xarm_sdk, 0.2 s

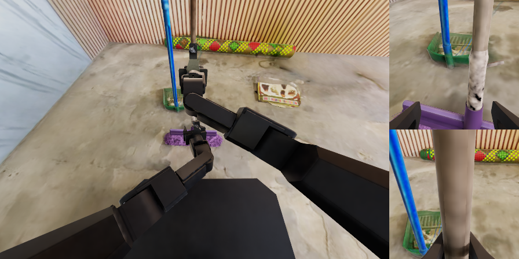R 692 30 487, 96 0 -29, 0 -100 -1, 18. L 560 42 250, 92 27 -30, 26 -96 -9, 65. Base. Camera 218 27 808, 50 0 -86, -1 -100 0
right.set_servo_cartesian([691.7, 30.3, 487.0, -177.8, -72.8, -2.3])
right.set_gripper_position(157)
left.set_servo_cartesian([559.8, 42.1, 250.0, -163.8, -71.9, -0.6])
left.set_gripper_position(550)
base.move(0.0, 0.0, 0.0)

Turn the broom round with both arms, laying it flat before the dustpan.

right.set_gripper_position(0)
left.set_servo_cartesian([557.4, 28.6, 247.3, -165.4, -71.3, 1.0])
left.set_gripper_position(563)
base.move(0.1, 0.1, 0.0)
